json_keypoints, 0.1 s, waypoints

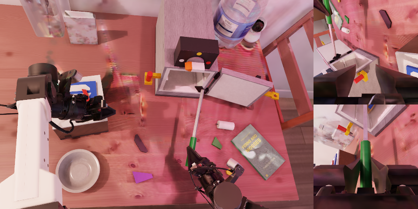R 299 -14 142, 88 33 -34, -9 -59 -80, 18. L 397 221 198, 12 -76 -63, 20 64 -74, 34. Camera 147 201 847, 38 -16 -91, -6 -99 15
{"right": {"points": [193.8, -53.3, 183.4, 301.1, -2.5, 157.6, 297.7, -24.9, 127.1]}, "left": {"points": [381.7, 312.3, 274.2, 402.0, 238.1, 178.2, 391.4, 203.2, 218.2]}}

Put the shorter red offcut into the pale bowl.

{"right": {"points": [196.7, -50.7, 186.7, 301.1, -8.3, 144.2, 299.0, -22.1, 129.9]}, "left": {"points": [380.4, 330.4, 275.7, 400.2, 267.3, 171.9, 389.2, 227.9, 208.2]}}
